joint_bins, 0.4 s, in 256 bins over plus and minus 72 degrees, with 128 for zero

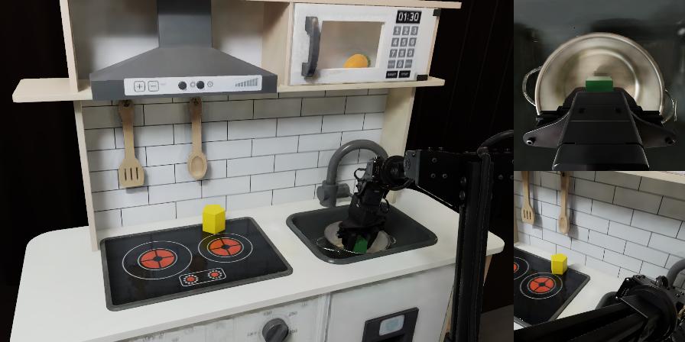R joints -23 15 9 6 53 -22, 351 -137 -23, 24 -3 -97, -7 -100 1, 26. Camera -199 332 394, 84 -39 -37, -41 -91 4

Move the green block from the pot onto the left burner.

135 120 116 125 149 135 0
